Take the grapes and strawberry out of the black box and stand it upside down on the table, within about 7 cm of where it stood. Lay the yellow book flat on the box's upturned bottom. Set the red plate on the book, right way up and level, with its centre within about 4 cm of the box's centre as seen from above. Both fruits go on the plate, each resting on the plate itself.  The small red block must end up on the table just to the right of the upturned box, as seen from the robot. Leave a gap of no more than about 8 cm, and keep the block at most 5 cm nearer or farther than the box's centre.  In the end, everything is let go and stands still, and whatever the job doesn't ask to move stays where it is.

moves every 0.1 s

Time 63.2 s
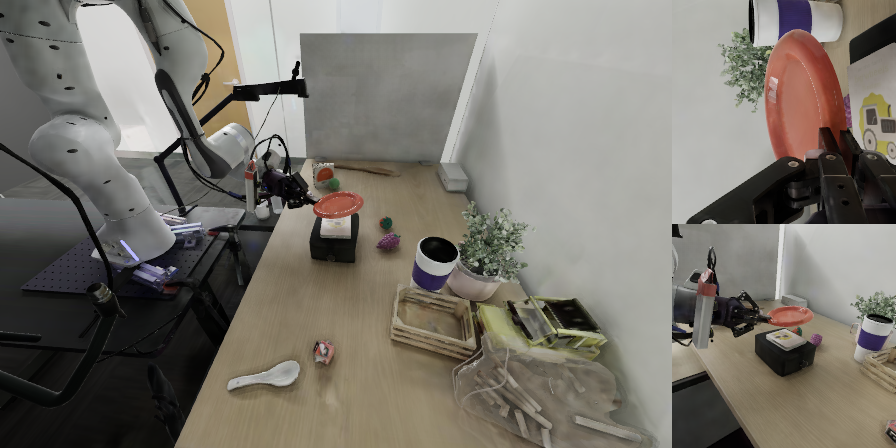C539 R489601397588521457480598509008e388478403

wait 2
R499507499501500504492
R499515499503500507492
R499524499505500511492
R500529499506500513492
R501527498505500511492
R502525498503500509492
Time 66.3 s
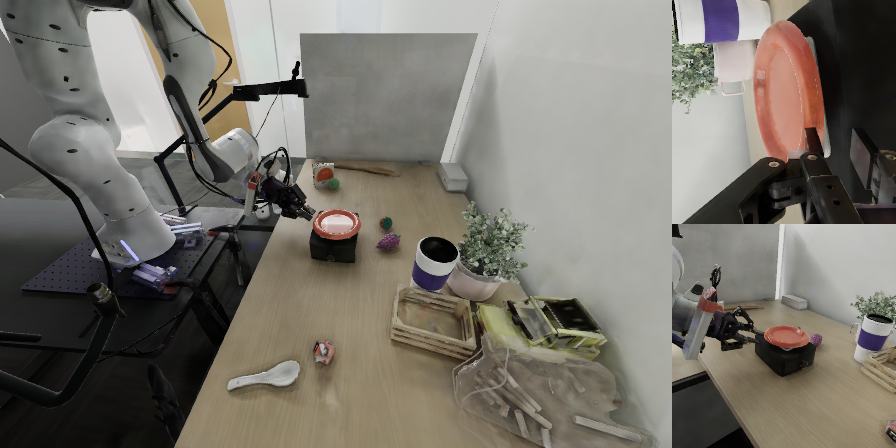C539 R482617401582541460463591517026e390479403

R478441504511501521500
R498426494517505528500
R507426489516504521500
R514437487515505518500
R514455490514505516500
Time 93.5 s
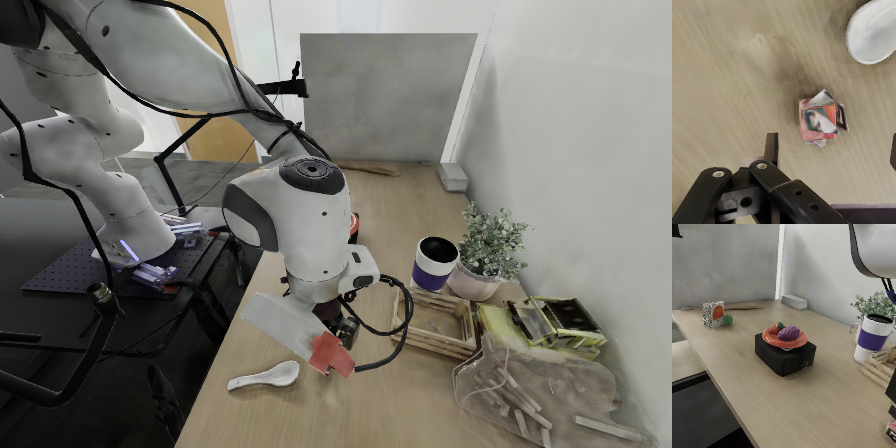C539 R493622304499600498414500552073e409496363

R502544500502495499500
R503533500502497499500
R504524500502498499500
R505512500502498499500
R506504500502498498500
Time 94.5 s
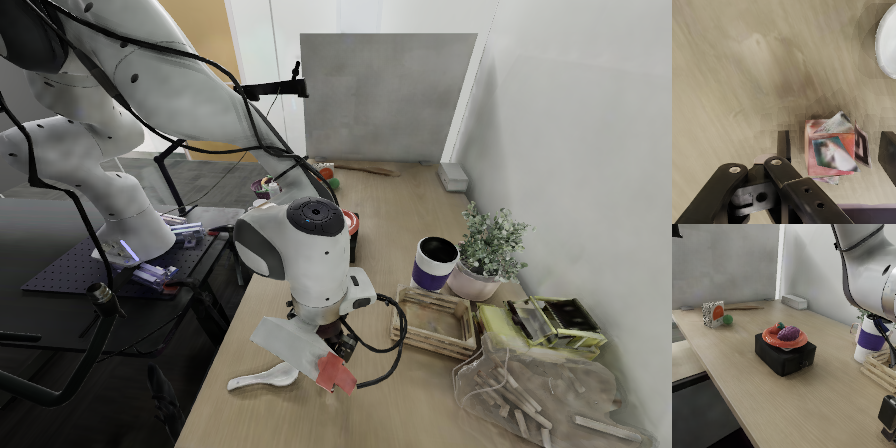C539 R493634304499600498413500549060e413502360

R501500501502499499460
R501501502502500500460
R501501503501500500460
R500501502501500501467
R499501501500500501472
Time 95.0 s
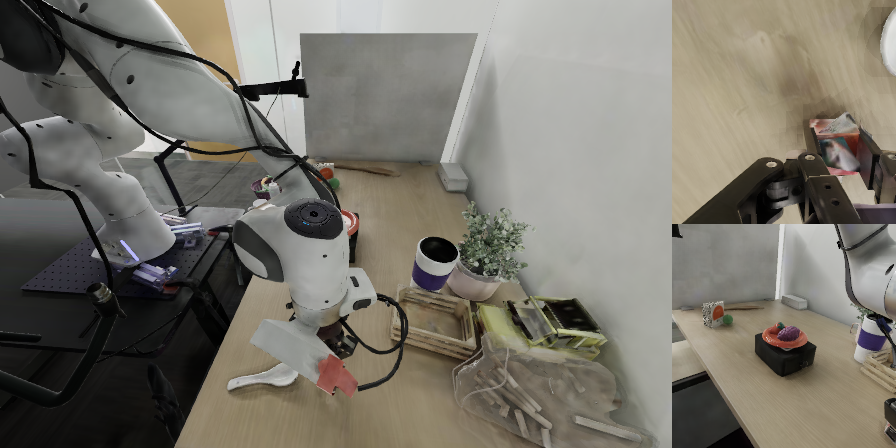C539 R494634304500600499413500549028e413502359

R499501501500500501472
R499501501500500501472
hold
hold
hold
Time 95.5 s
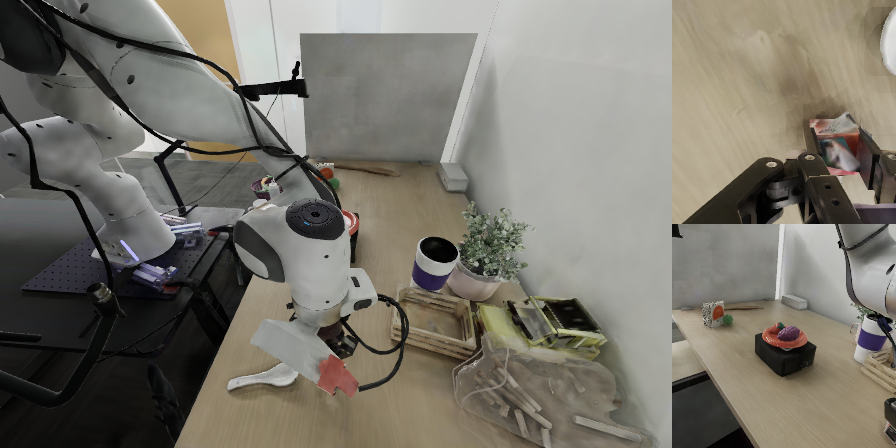C539 R494634304499600500413500549028e413502359

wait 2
R499487500
R499474500
R500452508
R500432515
R501438540
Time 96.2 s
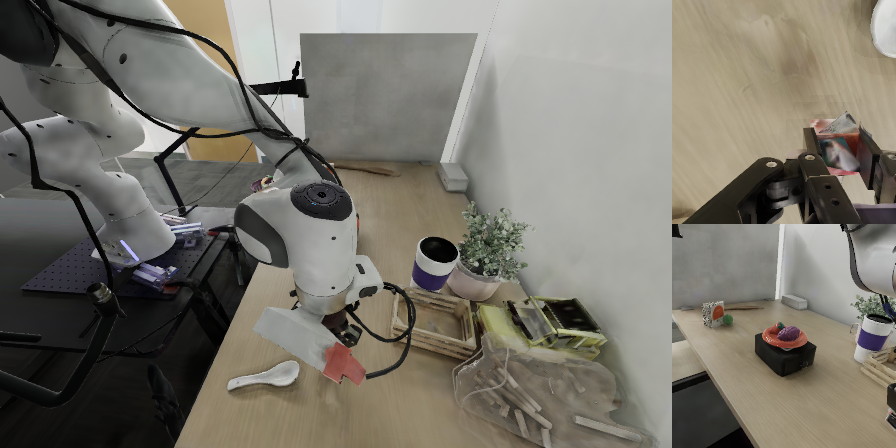C539 R496625307499600501412498548028e411499362

R500452562
R497473580
R493487590
R493494590
R494494587497502499490
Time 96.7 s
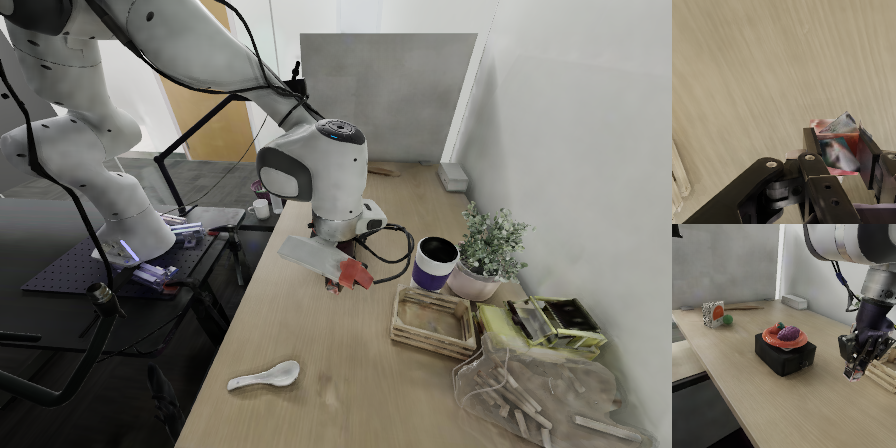C539 R500618338497600502412496547028e407491373

R495505565497502498490
R495517544497502497490
R495526518497502497490
R495533501497502497490
R498529494497502498490
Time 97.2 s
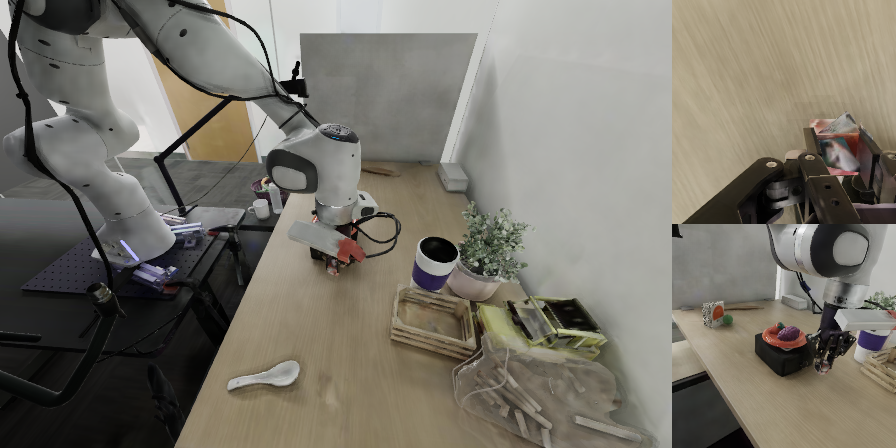C539 R500626354497600502412497548028e409491378

R500524493498502498490
R501517494498502497490
R503512494498501497490
R504505495498501497490
R503500496498501497490
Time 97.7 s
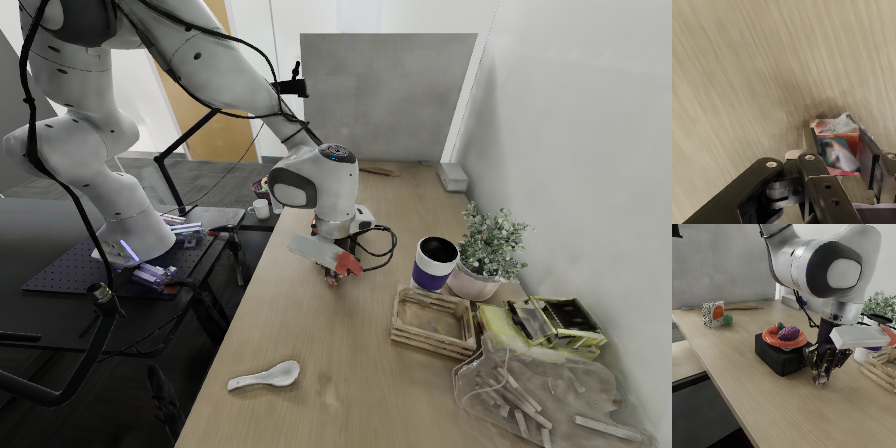C539 R499634353497600501412497548028e412494378

R503497496498501497490
R503497496498501497490
R502497497499501497490
R501497497499501497490
R499498497499501498534
R496498499499501499534
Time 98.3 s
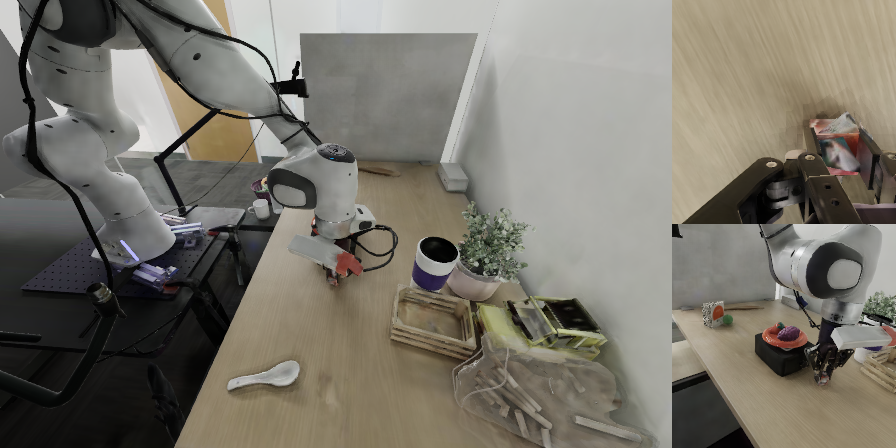C539 R500634353499600501412499548028e412494377

R495498500499501499534
R495498500499501499525
R496497500499501499516
R496497500499500499508
R496496500
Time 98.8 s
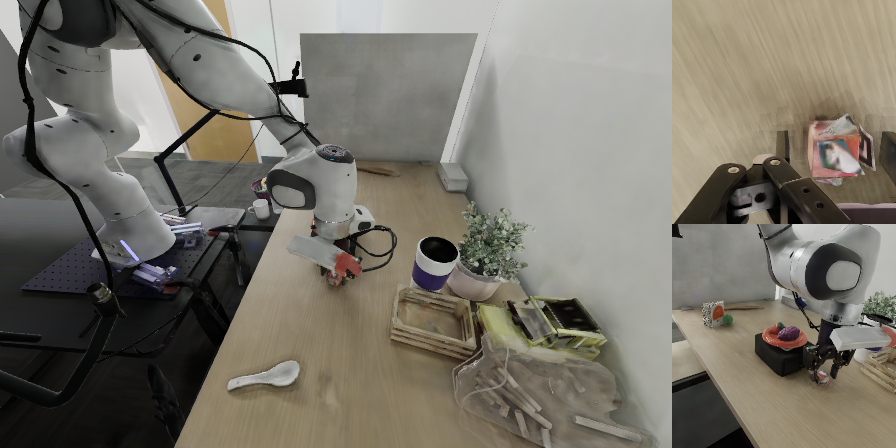C539 R500634352499600500413499549061e412494377

R496496501
R496496501
R497495500
R498496500
R499497500
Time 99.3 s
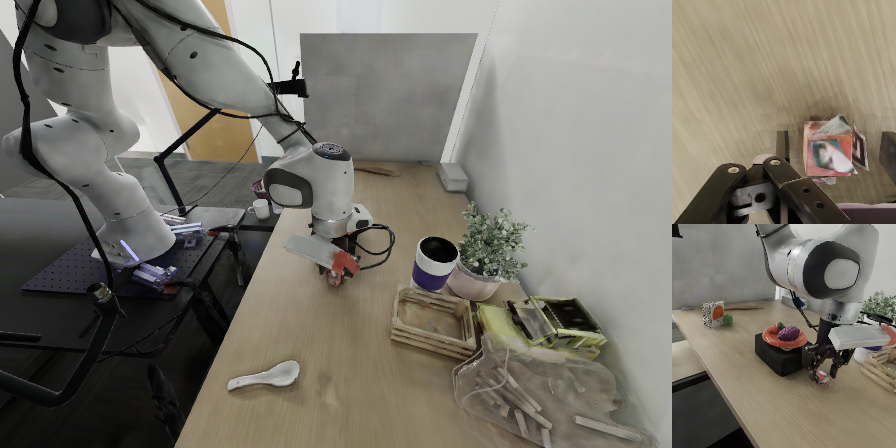C539 R499633352500600499413500549061e411493377

hold
hold
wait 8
R501489500
R501477500
R493454499
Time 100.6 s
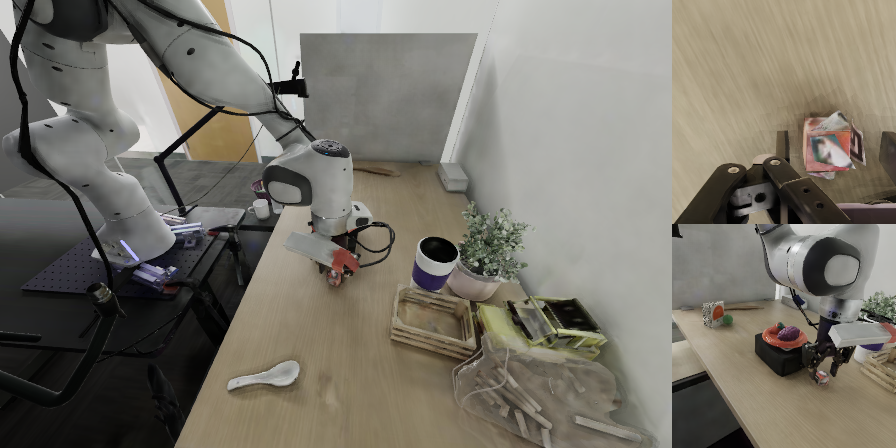C539 R499631353500600499412501548061e409491378

R485435498
R463428495500501501511
R442429492500501501511
R427438491500501502516
R419446492501500501508
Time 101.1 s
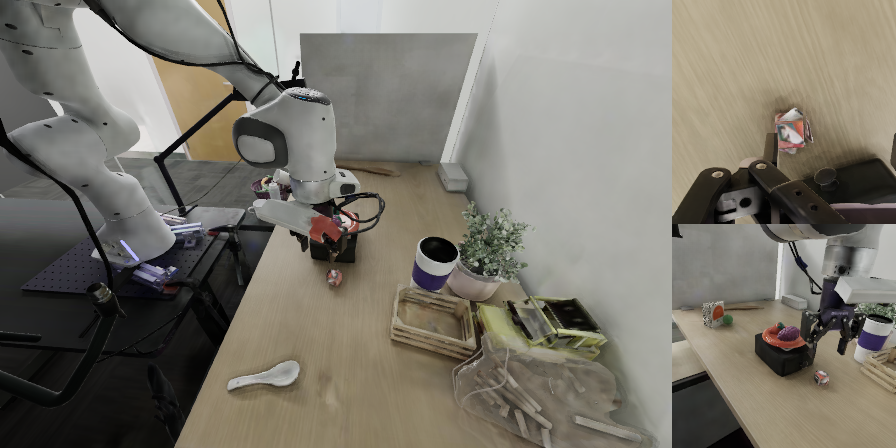C539 R490610350500600499413501549074e395480379

R426456494501499501512
R434462497
R449471499501498500506
R461477501
R474486501
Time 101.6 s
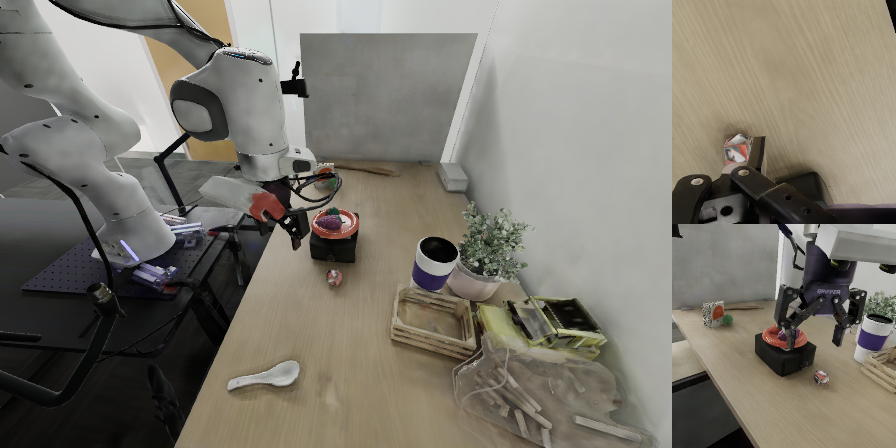C539 R469597347500600498414500550088e373472383

R484492501
R491495501
R494497500
R496497500
R497497500
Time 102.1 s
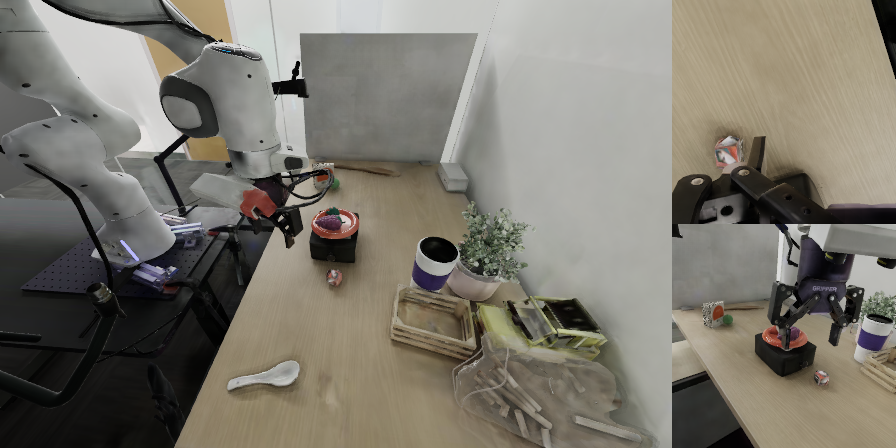C539 R466596347499600499413500549088e369471383

R498497501
R499497502
R500499503
R501500503
R501501502
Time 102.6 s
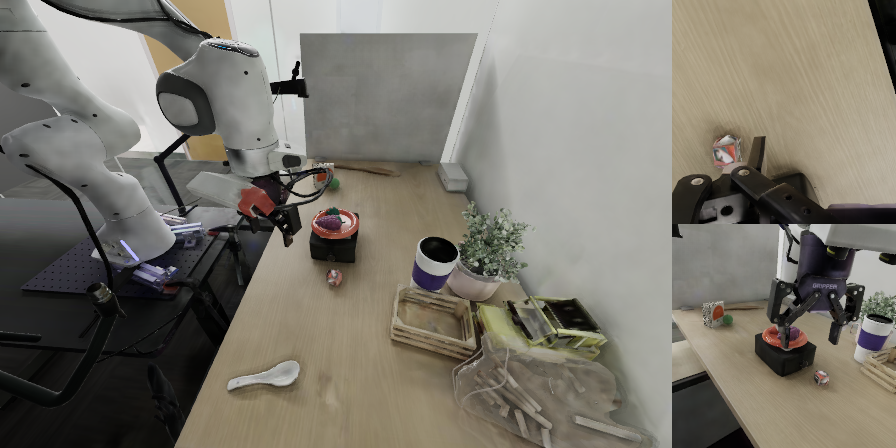C539 R466595347499600499413500548088e368471383

hold
hold
hold
hold
hold
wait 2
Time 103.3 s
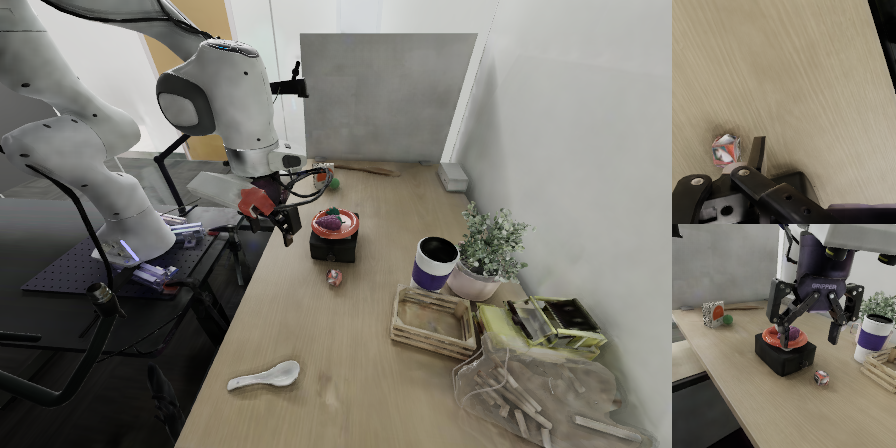C539 R466595348499600499413500549088e368471383

hold
hold
hold
hold
hold
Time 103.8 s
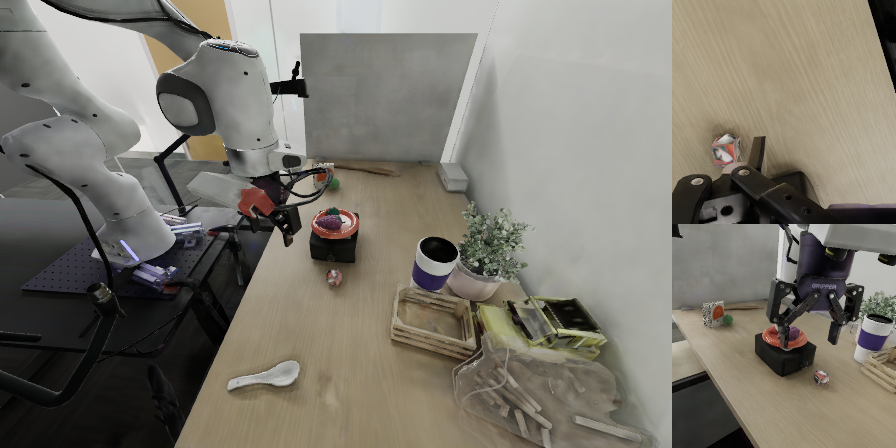C539 R466595348499600500413500549088e368471383

hold
hold
hold
hold
hold
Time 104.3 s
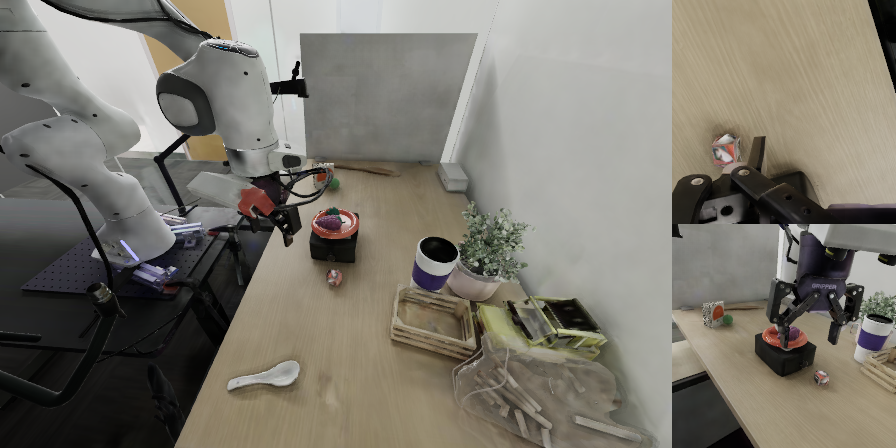C539 R466595348499600500413500549088e368471383

done
